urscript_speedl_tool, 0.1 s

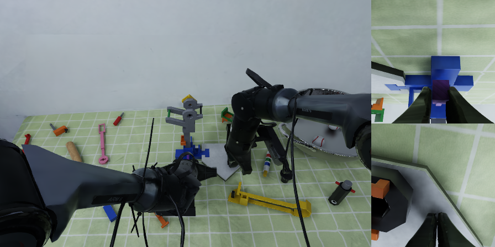R 96 522 366, -9 99 6, 16 7 -98, 0. L -28 506 347, 3 71 71, -100 0 4, 11. Camera 547, -5 70 71, 100 7 0

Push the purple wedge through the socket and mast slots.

speedl(in_tool([0.000, 0.000, 0.000, 0.00, 0.00, 0.00]), a=5) # right
rq_move(255) # right
speedl(in_tool([-0.007, 0.000, 0.008, 0.00, 0.00, 0.00]), a=5) # left
rq_move(255) # left
